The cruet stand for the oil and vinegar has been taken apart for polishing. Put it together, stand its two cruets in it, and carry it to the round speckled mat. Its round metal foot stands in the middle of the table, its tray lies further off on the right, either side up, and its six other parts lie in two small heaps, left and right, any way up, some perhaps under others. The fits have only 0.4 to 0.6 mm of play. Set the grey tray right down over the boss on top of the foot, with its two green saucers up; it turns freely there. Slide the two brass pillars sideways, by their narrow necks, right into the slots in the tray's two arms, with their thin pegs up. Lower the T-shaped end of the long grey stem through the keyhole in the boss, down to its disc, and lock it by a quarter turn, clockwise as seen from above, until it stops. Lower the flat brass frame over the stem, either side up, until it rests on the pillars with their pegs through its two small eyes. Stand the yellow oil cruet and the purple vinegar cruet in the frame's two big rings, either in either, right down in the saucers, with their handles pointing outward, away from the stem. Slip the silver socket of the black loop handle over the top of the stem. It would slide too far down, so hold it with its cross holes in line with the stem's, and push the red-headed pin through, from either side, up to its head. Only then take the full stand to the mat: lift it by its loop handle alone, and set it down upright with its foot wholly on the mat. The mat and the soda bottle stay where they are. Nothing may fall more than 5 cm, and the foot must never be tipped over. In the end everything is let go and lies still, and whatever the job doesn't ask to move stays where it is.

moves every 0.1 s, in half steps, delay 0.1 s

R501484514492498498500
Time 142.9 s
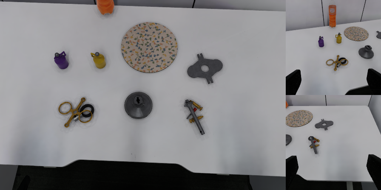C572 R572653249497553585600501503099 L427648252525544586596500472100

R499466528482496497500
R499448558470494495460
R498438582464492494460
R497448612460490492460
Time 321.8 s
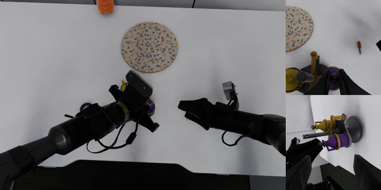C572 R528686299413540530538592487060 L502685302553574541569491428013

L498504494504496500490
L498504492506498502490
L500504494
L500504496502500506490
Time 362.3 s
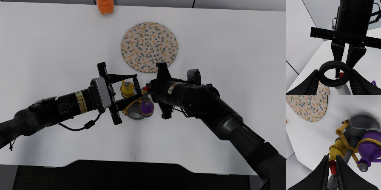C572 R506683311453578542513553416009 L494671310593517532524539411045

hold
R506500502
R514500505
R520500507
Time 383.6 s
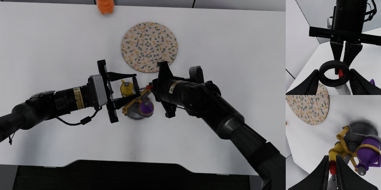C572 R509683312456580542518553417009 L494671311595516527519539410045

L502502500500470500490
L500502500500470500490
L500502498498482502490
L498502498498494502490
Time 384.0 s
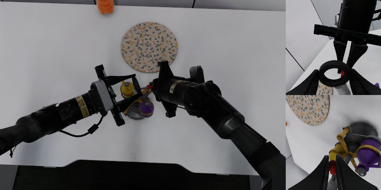C572 R509683312457580542518553417009 L494671310590515541533539414045

L498502498498510502490
L498500496498518504490
L500500496498524502490
L500500496498526502490
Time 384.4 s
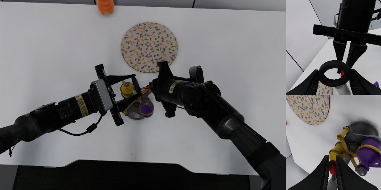C572 R509683312456580542518553417009 L494671310591517537528539413045

L500500496498518500490
L500500496500510500490
hold
hold
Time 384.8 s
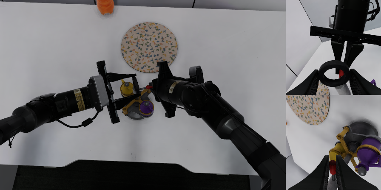C572 R508683312456580542518553417009 L494671311594517529521539410045

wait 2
R506500502
R510500504
R514500503
R516500503
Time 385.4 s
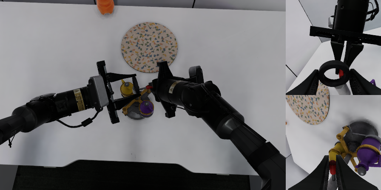C572 R508683312456580542519553418009 L494671310594517528520539410045

R516502503
R514502503
R512502503
R512502503
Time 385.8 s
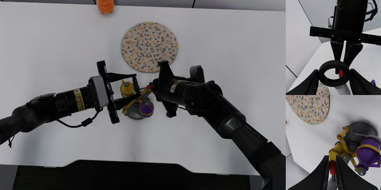C572 R509683312455579541519553418009 L494670310595516528520539410045

R512502503
R512502503
R510502502
R506502500
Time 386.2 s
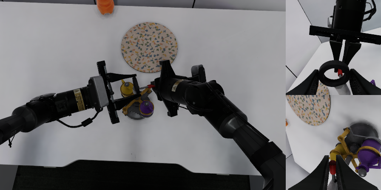C572 R510682313456579542518554418009 L494671310595516528520539410045

R500506494
R498508492
R498508492
R498506494
R500504496
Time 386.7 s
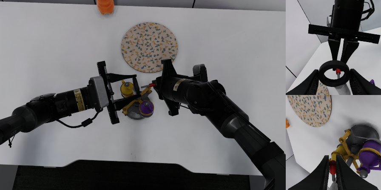C572 R511682313456579543517554418009 L494671310595517528519539410045

R500504496
R500504498
R500504498
hold
R500502496498500498493 L500498502498502500490
R498502492500502496493 L502498500498506500490
R498500490
R498498490502504494493
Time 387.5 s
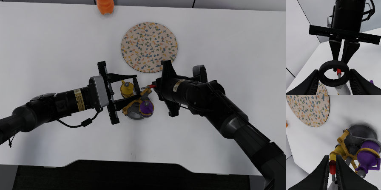C572 R511683312457580542518553417009 L494671310595517526519538409045

R498494496
R498492500
R500494502
R498492502
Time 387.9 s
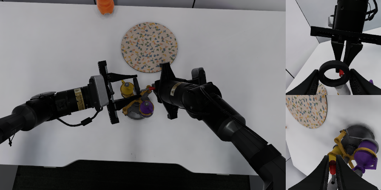C572 R511683311460581542518552417009 L494671310595517525517538409045

R498492502
R498494500
R498496502
R500496502
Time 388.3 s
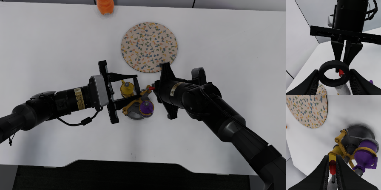C572 R511683311460581543518553417009 L494671310595517525517538409045

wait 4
R500500504
R500500504502496500493
R500498506
R498498506502494500493
R496500504
